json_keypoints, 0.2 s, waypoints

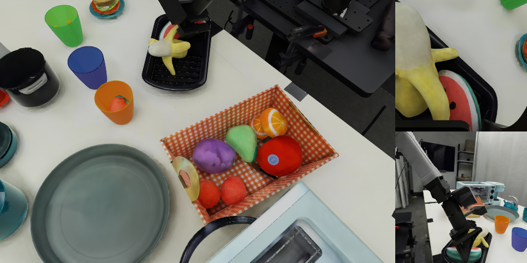R 337 -223 29, 39 -41 -82, -14 -91 39, 62. Camera 698 233 556, -31 -34 -89, -75 66 1
{"arm": {"points": [289.8, -173.5, 127.2, 342.7, -185.8, 12.6, 331.4, -260.3, 44.7]}}

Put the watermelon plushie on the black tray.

{"arm": {"points": [289.6, -172.6, 126.1, 341.6, -184.9, 11.4, 330.9, -258.4, 42.8]}}
